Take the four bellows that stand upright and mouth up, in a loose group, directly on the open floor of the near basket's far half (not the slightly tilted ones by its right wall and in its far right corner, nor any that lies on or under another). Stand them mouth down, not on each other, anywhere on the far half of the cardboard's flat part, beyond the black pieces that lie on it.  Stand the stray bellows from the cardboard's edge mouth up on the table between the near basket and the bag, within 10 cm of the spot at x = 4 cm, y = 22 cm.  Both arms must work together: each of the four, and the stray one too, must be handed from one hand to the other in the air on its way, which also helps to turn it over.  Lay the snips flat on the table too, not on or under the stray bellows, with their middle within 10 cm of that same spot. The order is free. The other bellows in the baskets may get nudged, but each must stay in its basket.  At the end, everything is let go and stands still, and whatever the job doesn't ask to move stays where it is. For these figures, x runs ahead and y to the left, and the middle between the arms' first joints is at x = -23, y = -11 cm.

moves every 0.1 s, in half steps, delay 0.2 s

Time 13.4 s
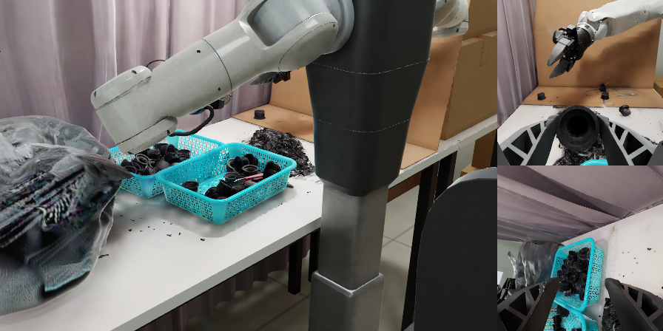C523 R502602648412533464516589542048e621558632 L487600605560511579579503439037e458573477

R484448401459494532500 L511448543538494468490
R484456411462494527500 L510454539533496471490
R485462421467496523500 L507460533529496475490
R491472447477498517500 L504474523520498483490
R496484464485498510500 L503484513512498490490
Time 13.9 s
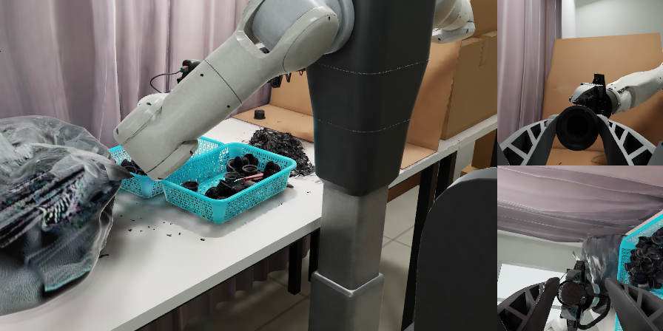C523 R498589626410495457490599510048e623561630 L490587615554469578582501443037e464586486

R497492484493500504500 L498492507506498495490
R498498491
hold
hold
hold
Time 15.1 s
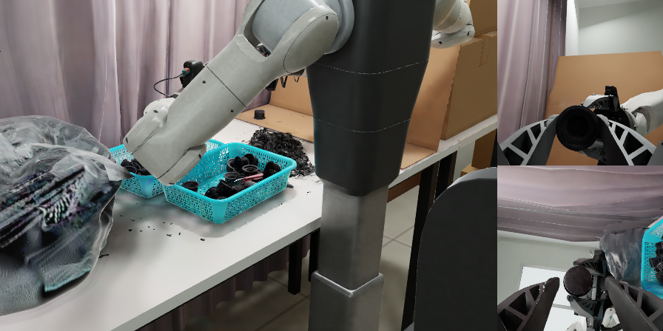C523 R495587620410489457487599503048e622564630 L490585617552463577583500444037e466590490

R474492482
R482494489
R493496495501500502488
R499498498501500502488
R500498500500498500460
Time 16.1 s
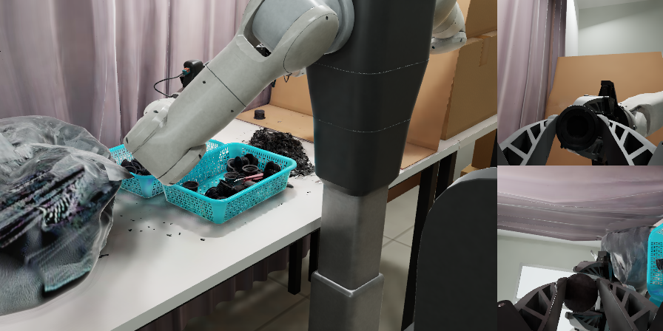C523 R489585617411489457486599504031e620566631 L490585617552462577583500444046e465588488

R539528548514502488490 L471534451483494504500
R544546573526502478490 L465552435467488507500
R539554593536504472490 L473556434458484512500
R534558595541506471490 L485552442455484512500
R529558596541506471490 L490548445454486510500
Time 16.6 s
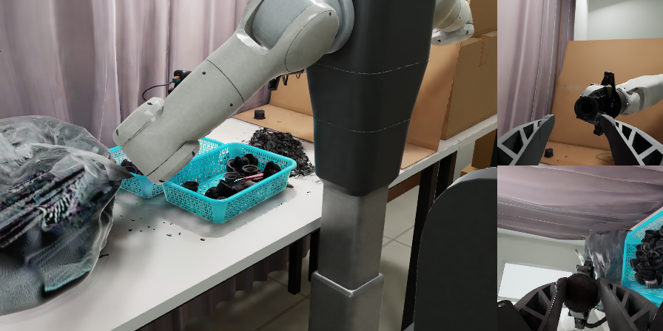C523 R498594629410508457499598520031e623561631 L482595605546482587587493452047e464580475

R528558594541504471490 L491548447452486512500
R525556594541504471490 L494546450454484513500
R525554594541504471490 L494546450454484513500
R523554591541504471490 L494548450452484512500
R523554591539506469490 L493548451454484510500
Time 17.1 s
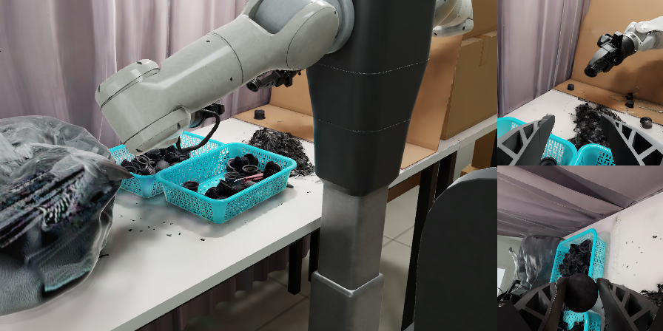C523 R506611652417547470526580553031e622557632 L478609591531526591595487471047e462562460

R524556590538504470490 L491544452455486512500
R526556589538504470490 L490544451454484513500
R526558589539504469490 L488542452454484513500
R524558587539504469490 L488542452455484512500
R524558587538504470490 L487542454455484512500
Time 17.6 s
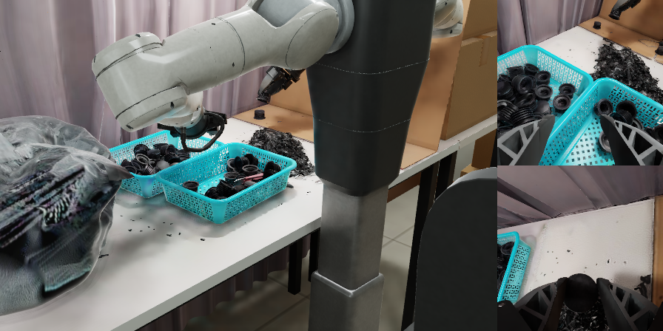C523 R513626675434575496547546576031e617560634 L474623578513566574599489493047e462555457

R524558587538504470490 L490544454455484512500
R522550576533502474490 L490550467462488511500e498564531
R518542564529502478490 L490556479468490509500e500568537
R512528545520502483490 L494550490481492503500
R506518526512502490490 L497534503493498501500
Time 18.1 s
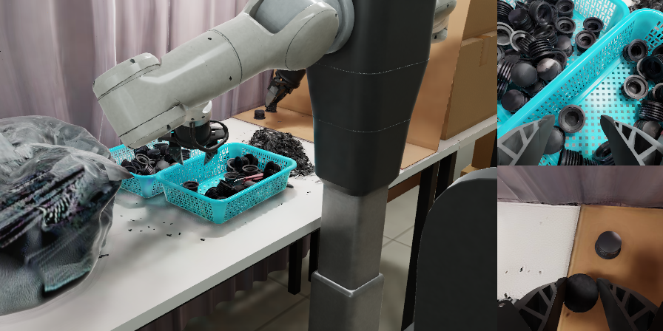C523 R520640695455586524556506583031e610563636 L470636567497589545600499509047e462563461

R505508515505502496490 L497516503
R502504506 L500506500
hold
hold
hold
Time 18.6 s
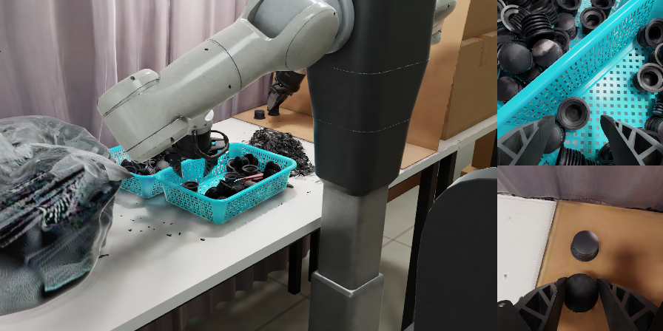C523 R521643699459587528557500582031e607565637 L470640568496591542599499510047e462569465

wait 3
R498512501 L497514505
R498526501 L495528512
R502532499 L499534517
R503532497 L499534517
R502522499 L499526511e489498518
R503516497 L501516507e486488514
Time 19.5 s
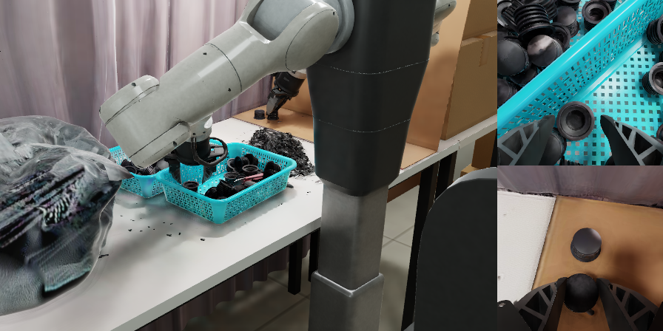C523 R520648699458586528557500582031e605566636 L469646570496591542600500510047e462572468

R503506500500500500514 L497504503500500500493
R502504499500500500507 L498500501500500500493
R502504499500500500517 L501500502500500500460
R502502499500500500509 L500500500500500500460
R510486494502500499506 L502484493502500499463e489474496
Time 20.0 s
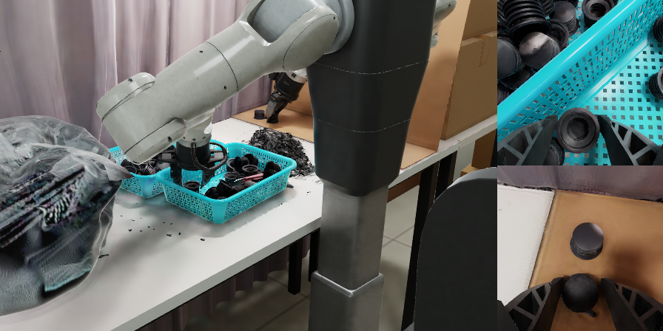C523 R520649699458586528556500583042e606566636 L469648571495591542600500510038e460570469

R517472489 L504468486502500499464e488462489
R517442467492498506500 L506430482507502499464
R511420446482498513500e559450495 L514402483513504497490
R496414427471498522500 L519400516533512493490
R478422416465496530500 L526414546546518490490
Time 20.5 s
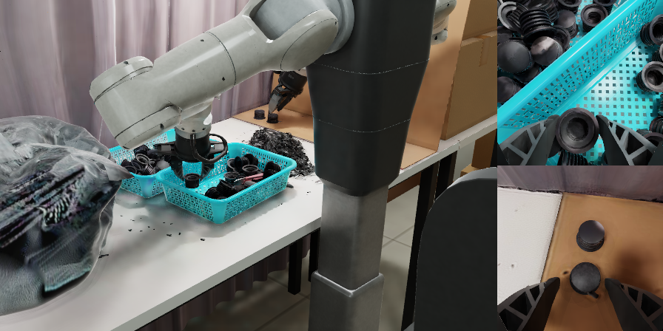C523 R523639693454586523556508582048e612562635 L470636567497589545600499509037e459562465

R472432411459494532500 L524430553548518488490
R473438416459496532500 L525438557549518487490
R471442417461496531500 L522446557548518488490
R471444417461496531500 L521450556546518487490
R470442415459496532500 L524450559546518487490
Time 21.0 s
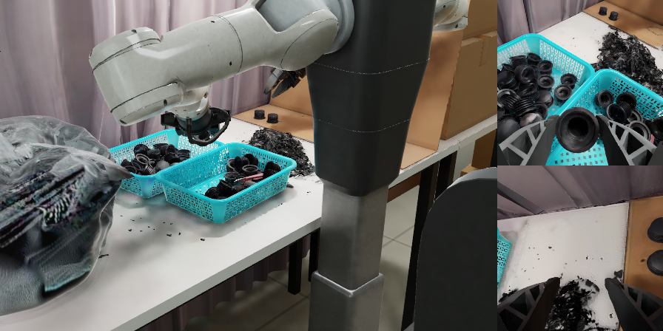C523 R516621671431572492545551573048e621555633 L476617581516560578599489489037e461554458

R470444415461496531500 L521450558546516487490
R470444415461496531500 L521450558548518485490
R469444414459496532500 L520452557548518488490
R471446414458496531500 L518452558548516488490
R473448413458494531500 L521450558546516487490
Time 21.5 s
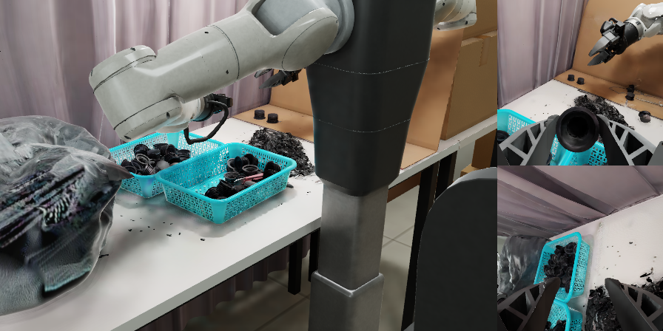C523 R507605649414540468522585549048e624554632 L483602597536519592593488466037e460563465

R470448412459494532500 L518450558546518487490e512586566
R470448412458496531500 L517448559549518487490e516588578
R474454420462496527500 L510456552543512489490
R477460430470496523500 L508462546536510490490
R484472450479496515500 L504472533526508494490
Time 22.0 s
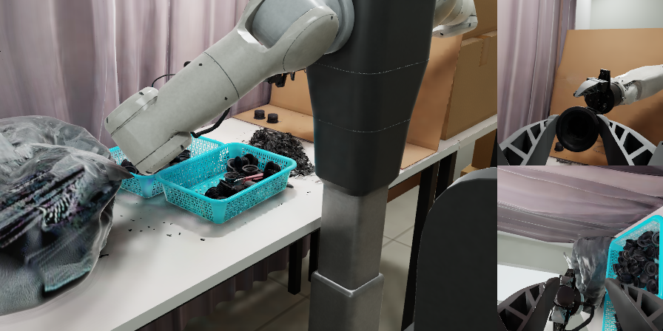C523 R499591629409501458494599515048e624558631 L489589612550476583585496448037e462581480

R491482468485496510500 L500482521517504496490
R497492487493498504500 L495492510509502498490
R499500493 L497494503
Re503508495 L497496500
L497494500
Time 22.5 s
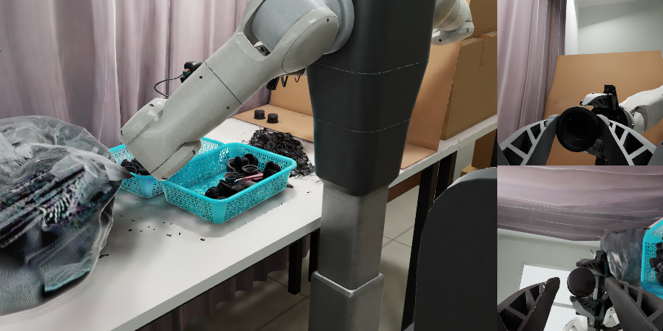C523 R497587622411489456486599504048e622561631 L490586617553463577582500443037e464587490

L497494500
L497494500
L499496498
L499496498
hold
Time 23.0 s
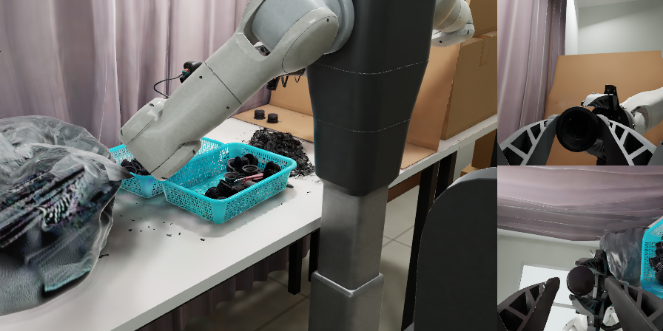C523 R497587622411489456486599504048e622563630 L490585617552463577583500444037e464587490

hold
R487498490
R474496482
R466490479
R468490480
R474492485
R485496492
R493498498500502503488
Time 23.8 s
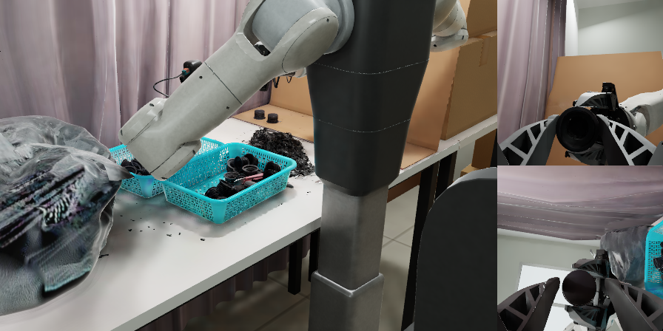C523 R490586617411489456486599504048e620565631 L490585617552462576583500444037e464587490

R497498500498502501488
R500500500500500500460
R500500500500500500463
R501500502500500500470 L498502501498500501514
R501500502500500500470 L498502501498500501511
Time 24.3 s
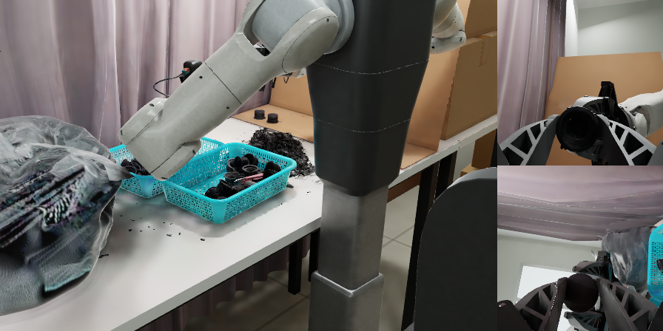C523 R489586616411489457486599504030e619566631 L490585616552462576583500443037e464587490

R513502510500500500470 L491508487497498500509
R526504518 L484514475
R542530546515502487490 L481536456481492503500
R553550568529504478490 L483554446465484506500
R551556585536506472490 L499558446456482506500
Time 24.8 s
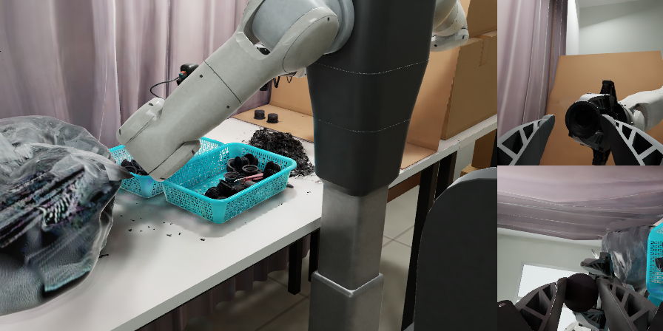C523 R494588619411493455489599507030e621563631 L487588612550467580584498447047e463584484

R546560585538506470490 L515554456453482506500
R541558586541506471490 L519548460452482509500
R539558585539506469490 L521546463454482508500
R537556584539504469490 L521546463453480506500
R537556584541504471490 L521548463453480506500
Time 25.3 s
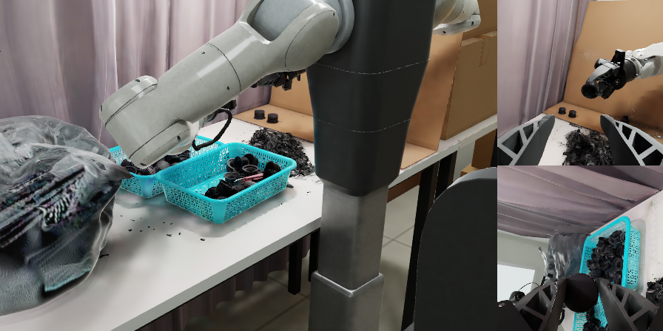C523 R506605639413532463516590540030e626555630 L486603600533509594594485468047e462571466

R537556584541506471490 L521544466453482506500
R539556583541506471490 L520544465453482506500
R538556581539504469490 L518542466454480508500
R538556581539504469490 L517544467454480508500e504536517
R536556580538504470490 L518542469454482508500e509558532
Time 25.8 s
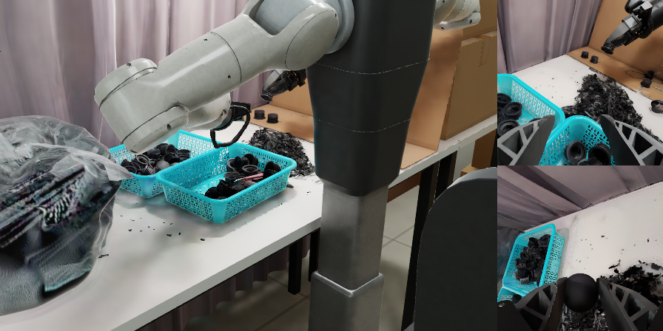C523 R516621660426566484540561568030e626553631 L488617591512552585599483496047e462567464

R538558578538504470490 L515542469454480508500
R536558577539504469490 L515544469454480508500
R536558577538504470490e481530503 L515544469456482506500
R532552565533504474490e483530501 L510550478461484507500
R530546556526504478490 L507560486465486506500
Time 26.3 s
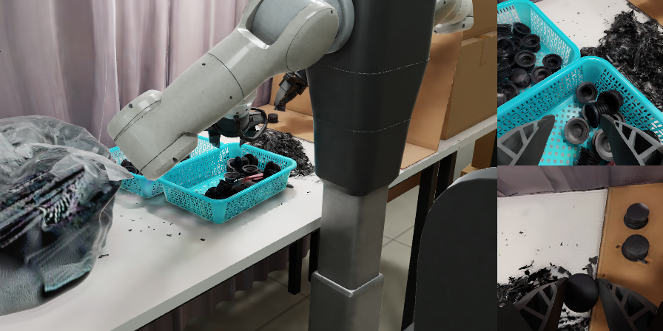C523 R526635681448584514553519582030e622557632 L491630581494583555598493520047e464580475

R518530537518502484490 L502550499480492504500e490510553
R514520525512502490490 L498536507491498502500e479488531
R508510512505500496490 L491518505
R504504505 L497506503
L502504499
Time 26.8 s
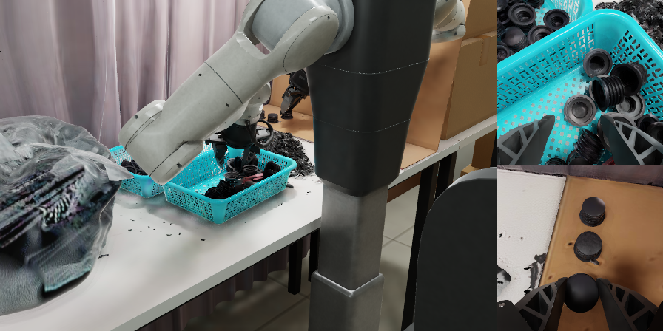C523 R531643689459587528556500583030e619561633 L492640581489591541596500527047e464587486

L502504499
L502504499
L502504499
L502504499
L502504499
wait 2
R500512500 L502516506
R500526500 L500530513
R500534497 L502542512
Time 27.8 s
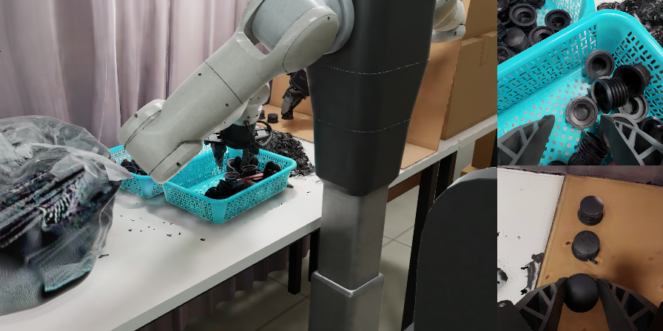C523 R531643690458586528556500583030e619561633 L491640582488590541596501527047e464587487

R500532497 L502544509e496498514
R500522497 L496526511e490492513
R500516497 L488520505
R499508498500500500514 L492514499500498503493
R500504497500500500508 L493508498500498503493
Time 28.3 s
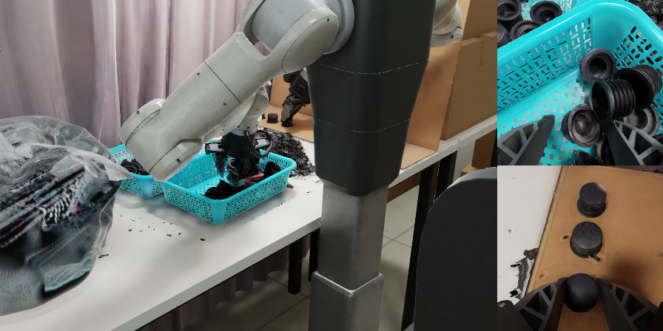C523 R531649690458586528556500583030e618563633 L492647585490591541596499527047e464587490

R500504497500500500517 L499500498500500500460
R500502497500500500509 L500498500500500500460e490490506
R508486494502500499506 L502482493500500500462e486484502
R514472488 L504464486500500500462
R510442468492500506500 L505426485510504499462
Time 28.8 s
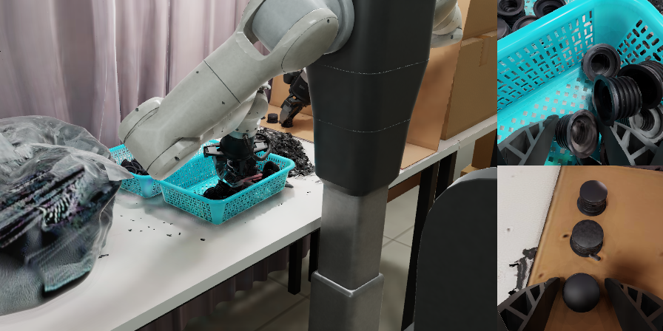C523 R531649689459586528556500583047e619562632 L491648583489591540596500528039e463585488

R506418448482498513500 L504396486518508500490
R485414434473496523500 L502398512534516497490
R466424424463496531500 L501414536547522494490
R459434422459496532500 L495432541549522493490
R459436427461496531500 L498438541549522493490
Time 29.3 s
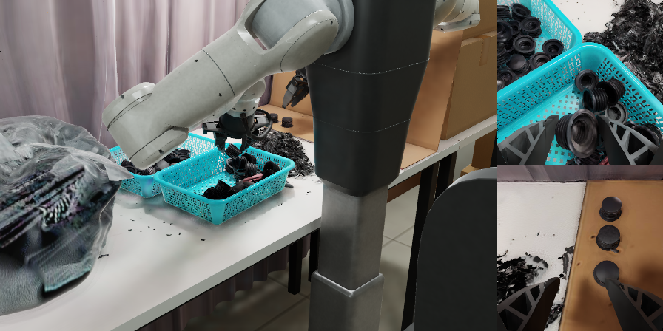C523 R529631676445583511553525581047e627553630 L492627584496580560598492516039e459576478

R458442426461494531500 L495444541549522493490
R458444426459494532500 L494448542549522493490
R459444427459496532500 L491450542549520493490
R459444430461498531500 L493450541546520492490
R456444427461496531500 L491452539546520492490
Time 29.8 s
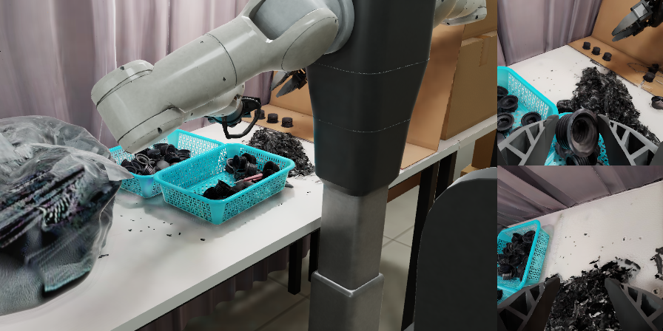C523 R518615656423561481536567565047e629550629 L492611596518543588598482489039e459567467

R456446424459496532500 L489450543549520493490
R456448424458496531500 L489452543550520494490
R458448423458494531500 L489450543549520495490
R457444421459494532500 L489452543547520494490
R457446421459496532500 L488448544549520493490e515568566
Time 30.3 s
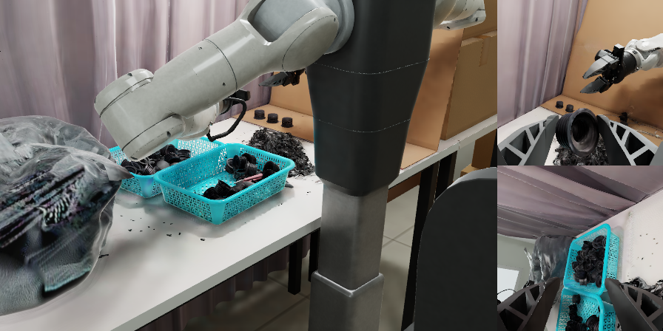C523 R507599638411525462511593535047e627554630 L492597606538500592592486462039e460573472

R463454429464496528500 L485454541544518494490e517564569
R468460438468494524500 L484462537539514493490
R478472459477496517500e489540493 L488474526526510496490
R485482470485498510500e494530492 L490484519516506500490
R494492487493500504500 L492492509507502499490
